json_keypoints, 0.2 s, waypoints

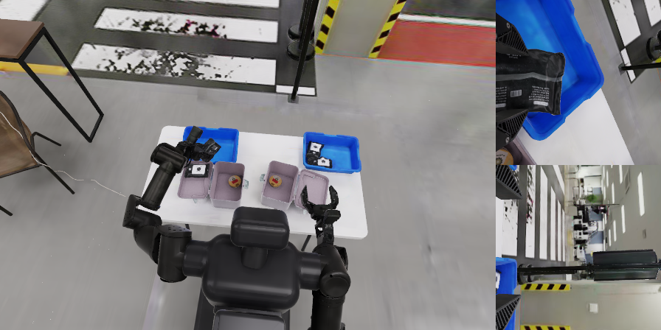R 400 -261 302, 99 10 2, 10 -99 -4, 104. L 593 262 177, 58 -36 -73, -52 -86 0, 65. Camera -131 18 1343, 49 3 -87, 9 -100 2
{"right": {"points": [280.8, -272.7, 299.9, 393.9, -198.9, 305.1, 406.5, -322.4, 299.9]}, "left": {"points": [523.1, 305.2, 264.9, 570.9, 226.1, 177.4, 615.0, 298.8, 177.0]}}

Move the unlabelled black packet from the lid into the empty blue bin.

{"left": {"points": [543.7, 286.4, 257.1, 607.0, 224.0, 169.5, 632.3, 287.5, 169.3]}}
